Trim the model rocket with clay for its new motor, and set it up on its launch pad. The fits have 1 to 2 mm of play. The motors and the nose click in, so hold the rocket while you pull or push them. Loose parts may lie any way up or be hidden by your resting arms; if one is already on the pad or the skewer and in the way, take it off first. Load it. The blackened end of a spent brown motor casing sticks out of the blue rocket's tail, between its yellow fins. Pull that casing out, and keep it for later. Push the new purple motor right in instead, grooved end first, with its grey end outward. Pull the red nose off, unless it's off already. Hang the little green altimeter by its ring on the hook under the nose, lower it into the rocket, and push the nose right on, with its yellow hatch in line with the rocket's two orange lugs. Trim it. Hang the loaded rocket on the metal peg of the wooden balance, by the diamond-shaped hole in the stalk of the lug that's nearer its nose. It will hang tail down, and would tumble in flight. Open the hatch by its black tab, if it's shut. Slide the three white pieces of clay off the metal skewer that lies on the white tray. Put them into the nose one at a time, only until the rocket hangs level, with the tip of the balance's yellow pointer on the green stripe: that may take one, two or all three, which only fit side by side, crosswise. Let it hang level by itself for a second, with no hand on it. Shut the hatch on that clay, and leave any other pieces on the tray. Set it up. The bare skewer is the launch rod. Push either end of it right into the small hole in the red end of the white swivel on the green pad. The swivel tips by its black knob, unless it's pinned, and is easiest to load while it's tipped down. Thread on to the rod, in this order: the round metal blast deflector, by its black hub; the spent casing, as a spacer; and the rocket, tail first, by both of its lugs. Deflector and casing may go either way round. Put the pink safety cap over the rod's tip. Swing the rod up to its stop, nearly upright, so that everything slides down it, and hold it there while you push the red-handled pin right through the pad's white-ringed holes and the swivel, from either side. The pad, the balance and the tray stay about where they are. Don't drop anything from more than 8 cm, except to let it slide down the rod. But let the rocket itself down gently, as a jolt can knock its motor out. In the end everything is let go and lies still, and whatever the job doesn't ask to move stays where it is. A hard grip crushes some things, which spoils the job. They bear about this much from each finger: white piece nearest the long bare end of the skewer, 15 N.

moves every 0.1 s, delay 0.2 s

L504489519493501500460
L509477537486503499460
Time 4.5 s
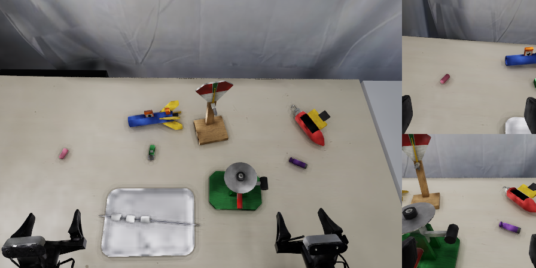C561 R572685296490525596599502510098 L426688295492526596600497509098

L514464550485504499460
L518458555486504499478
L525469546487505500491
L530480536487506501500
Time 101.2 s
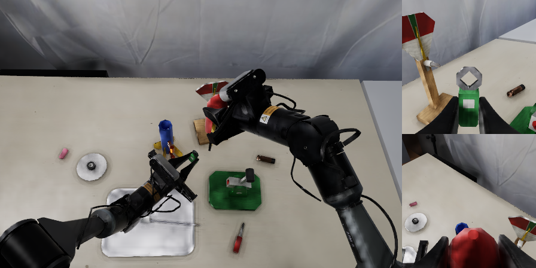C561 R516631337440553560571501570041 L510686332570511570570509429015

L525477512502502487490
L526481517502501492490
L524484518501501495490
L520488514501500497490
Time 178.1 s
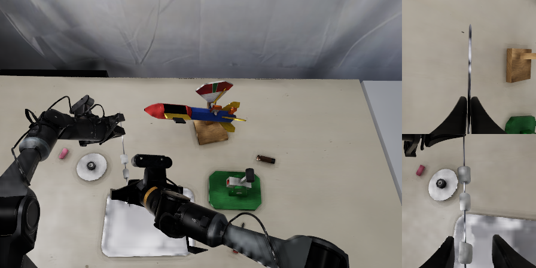C561 R472685311458576550591538518032 L456700357553576537577438516002

R496517486
R498517488
R500516491501500497500
R500514492501500497500
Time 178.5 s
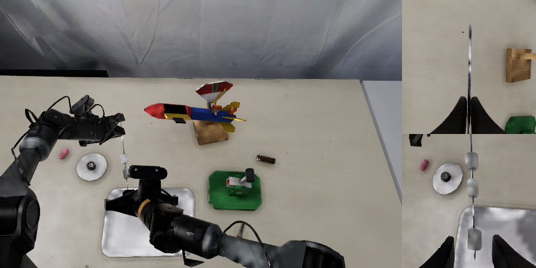C561 R470687306458575551590539518032 L456700357553576537577438516002

R500513493
R500513493
R500514493
R501513495
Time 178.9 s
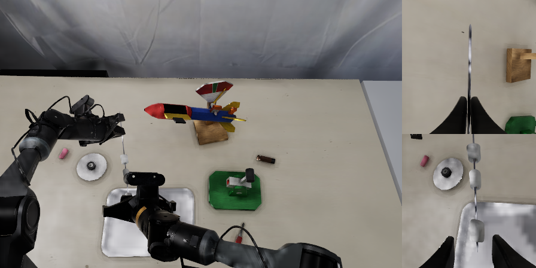C561 R469688304458575551591538518032 L456700357553576537577438516002

R502511497
R503510498
R503510499
R503510499
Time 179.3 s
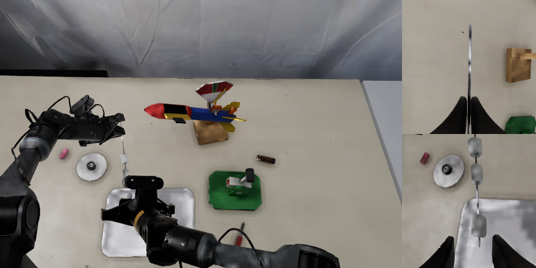C561 R468689303458575551591538518032 L456700357553576537577438516002

R503510499
R503507499
R502504500
hold
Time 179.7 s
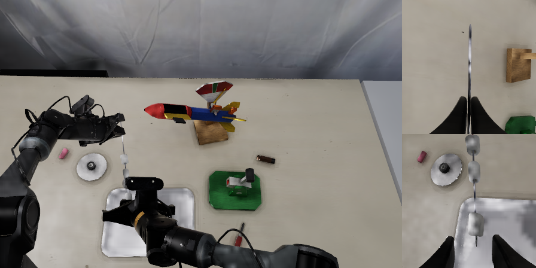C561 R469691303459576551591537518032 L456700357553576537577438516002

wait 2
R497507505
R494513509
R492515511500501499500
R493511511
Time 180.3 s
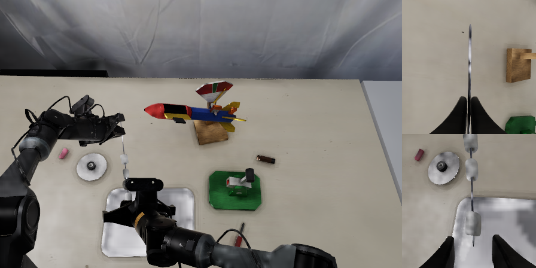C561 R469694303460576551592535519032 L456700357553576537577438516002

R493505511501501501495
R493501510501500502495
R493500509
R493499509
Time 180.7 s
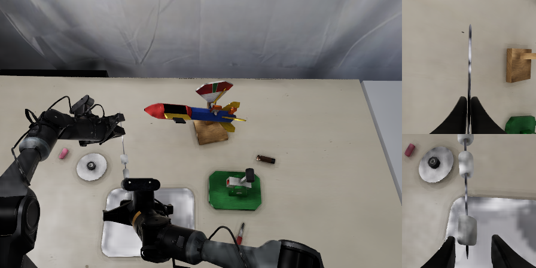C561 R467699306462577551593533519028 L456700357553576537577438516002

R493500509
R493500509
R494498507
R496495506
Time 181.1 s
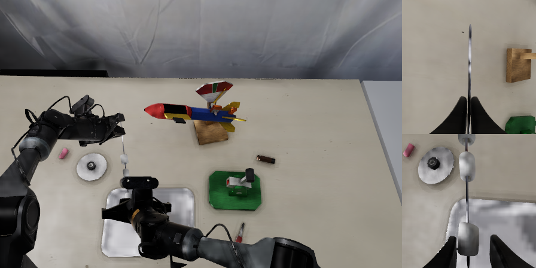C561 R466701307462577551592533519028 L456700357553576537577438516002

R497493505
R497493505
R497493504
R497493504501501502494
R497495503501501502494
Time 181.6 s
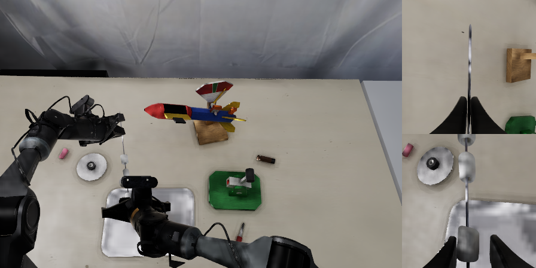C561 R466701308462577551592533519028 L456700357553576537577438516002

R498497502
hold
hold
hold
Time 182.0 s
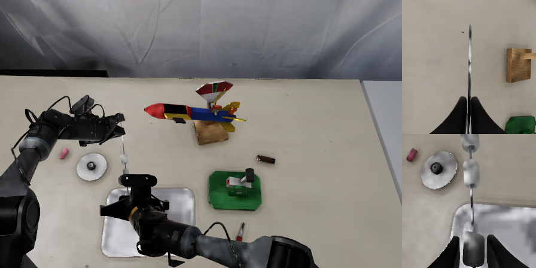C561 R465700309461576552592535518023 L456700357553576537577438516002

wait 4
R500500500500500500495
R500500500500500500495
hold
hold
hold
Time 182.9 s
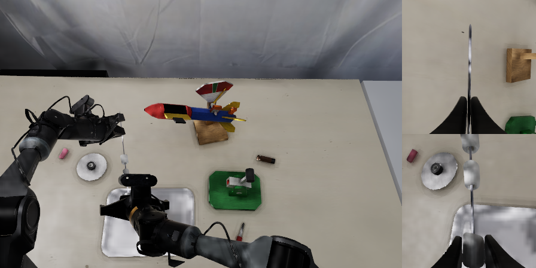C561 R465700309461576552592535518018 L456700357553576537577438516002

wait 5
R501500493
R503499486
R505500475
R508500468
R513492466
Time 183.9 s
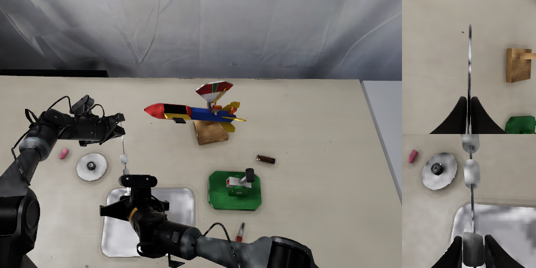C561 R465700306460575552592536518018 L456700357553576537577438516002

R519484468
R535473485499500498500
R549466502
R558464514499501497500
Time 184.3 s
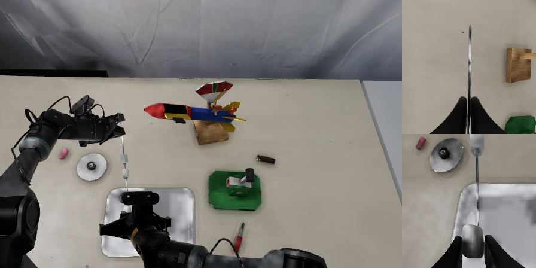C561 R468695296458575551590538520018 L456700357553576537577438516002

R561465518498501497500
R560467517498500497500
R559468517498500497500
R549475517498499497500
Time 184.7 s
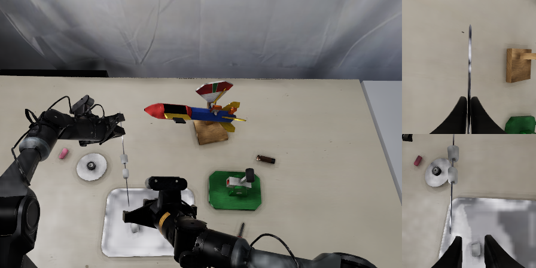C561 R486680303458575552591538519018 L456700357553576537577438516002

R541481518497499497500
R531488515497498497500
R524488520498498499500
R520486525
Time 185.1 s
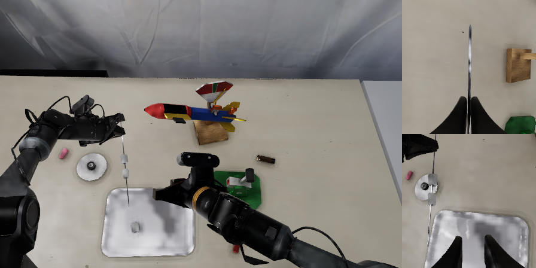C561 R500672311460576550591537518018 L456700357553576537577438516002

R515488522
R510492526
R507498531497498499500
R505500531497498499500
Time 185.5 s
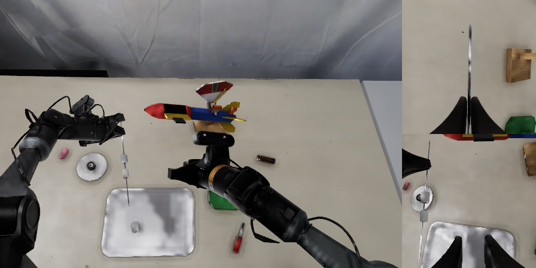C561 R505667320458575551591538518018 L456700357553576537577438516002

R501503532497498499500
R497504534497498500500
R496505537497498500500
R497504524
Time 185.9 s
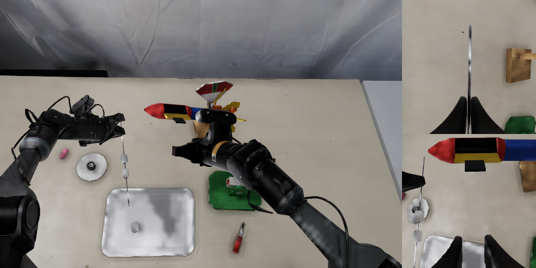C561 R506667334458576550591538518018 L456700357553576537577438516002

R496504524
R495504529
R494505536
R496505525
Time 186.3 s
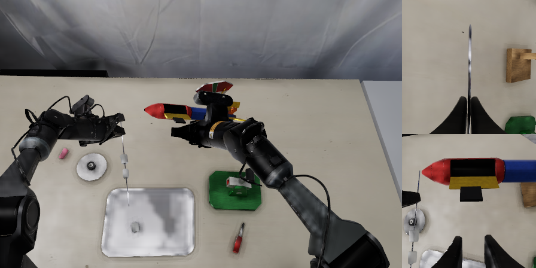C561 R505668345458577549591538518018 L456700357553576537577438516002

R495505525
R494505529
R494505534
R496505525
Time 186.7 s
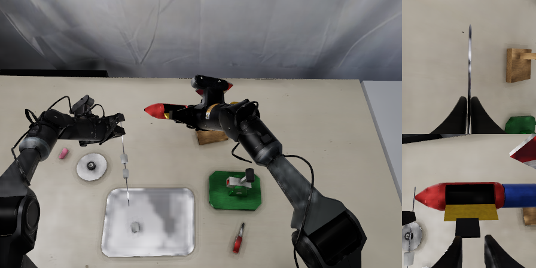C561 R503669356458577549591538518018 L456700357553576537577438516002

R496510517
R496512512498498501500
R496513511
R496512510
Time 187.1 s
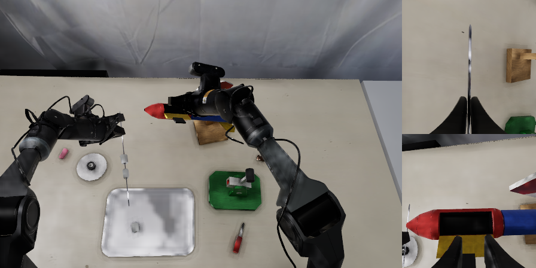C561 R502673365458577548591538518018 L456700357553576537577438516002

R496508508
R496505507
R496503506
R496502506
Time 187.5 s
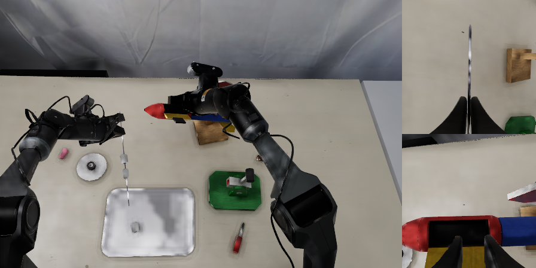C561 R502677368458578546591538518018 L456700357553576537577438516002

R496502506
R496503506
R497501504
R497499502
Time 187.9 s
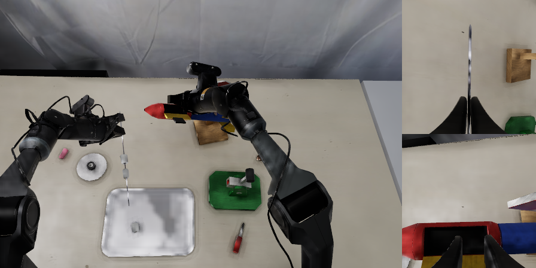C561 R501679370458578546591538518018 L456700357553576537577438516002

R497497501
R497496500
R497496500
R497497500
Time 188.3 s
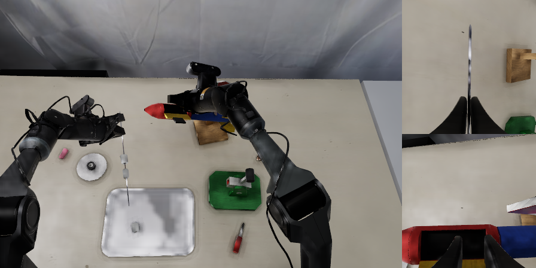C561 R501680371458578546591538518018 L456700357553576537577438516002

R498497500
R498498500
hold
hold
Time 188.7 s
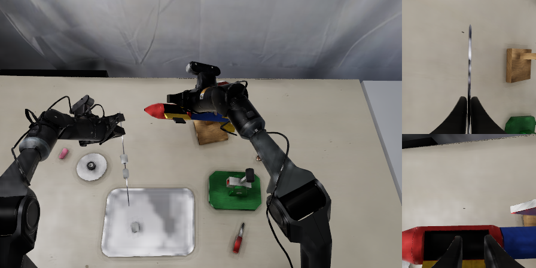C561 R501679371457578546590539519018 L456700357553576537577438516002

hold
hold
R500500500500500500506
R500500500500500500506
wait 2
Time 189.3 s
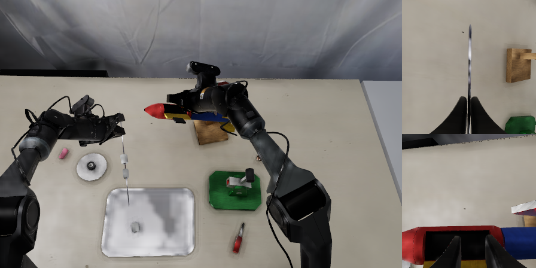C561 R501679371457578546590539519023 L456700357553576537577438516002

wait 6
R500500500500500500495
R500500500500500500495
hold
hold
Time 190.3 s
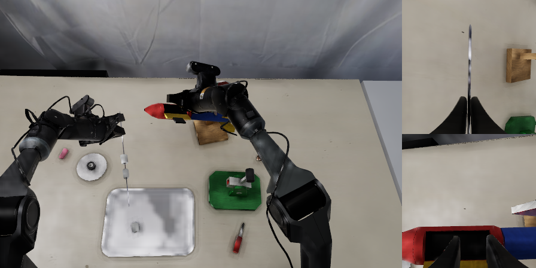C561 R501679371457578546590539519020 L456700357553576537577438516002

hold
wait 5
R492486483499501499514
R484473466498501497514
R480465452498503496507
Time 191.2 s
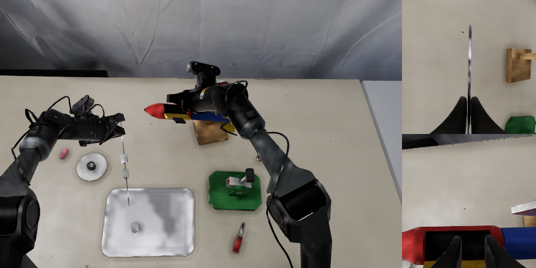C561 R501679371457578546590539518025 L456700357553576537577438516002

R479464445499504495500
R481477450499506496500
R482492455499507496500
R492504471498506496500
